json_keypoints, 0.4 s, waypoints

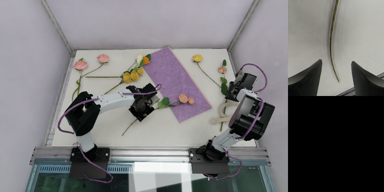R 333 -477 47, 58 -20 -79, 32 95 0, 21. L 198 60 54, 10 -12 -99, -74 -67 1, 49. Camera -172 7 950, 49 2 -87, 1 -100 -2
{"right": {"points": [263.1, -452.7, 141.5, 326.1, -496.2, 46.8, 339.5, -457.0, 46.8]}, "left": {"points": [185.5, 74.4, 172.8, 172.0, 37.2, 54.5, 223.0, 83.0, 54.1]}}

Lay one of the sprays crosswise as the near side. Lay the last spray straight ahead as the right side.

{"right": {"points": [261.1, -454.8, 138.8, 327.6, -497.0, 45.8, 340.3, -456.6, 46.3]}, "left": {"points": [185.5, 74.4, 172.8, 172.3, 37.2, 54.4, 223.4, 83.4, 54.2]}}
